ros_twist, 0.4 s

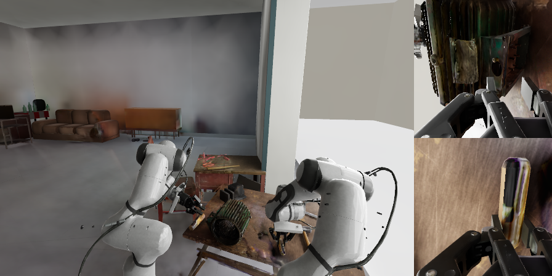R 595 -144 24, 3 -1 -100, -27 96 -1, 28. L 570 322 118, 9 -90 -42, 2 42 -91, 37. Camera -499 -203 840, 89 41 -22, 42 -91 0

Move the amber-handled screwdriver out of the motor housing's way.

right_twist: {linear: {x: -0.001, y: -0.053, z: 0.093}, angular: {x: 0.00, y: 0.01, z: -0.02}}
right_gripper: {position: 0.000}
left_twist: {linear: {x: 0.000, y: 0.000, z: 0.000}, angular: {x: 0.00, y: 0.00, z: 0.00}}
left_gripper: {position: 0.038}
